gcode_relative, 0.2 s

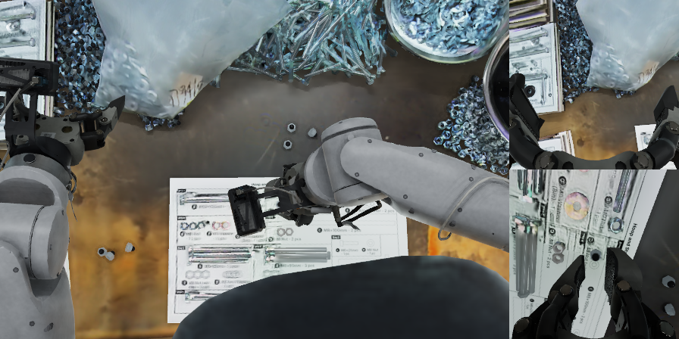R 312 -32 34, -5 37 -93, 99 12 -1, 21. L 462 235 241, 81 -14 -57, -18 -98 -2, 121. Camera 190 25 1047, 18 -2 -98, -12 -99 0

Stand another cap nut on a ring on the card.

T1 G91 G1 X21.6 Y-8.8 Z7.3 A-0.1 B0.1 C1.7 S19.5
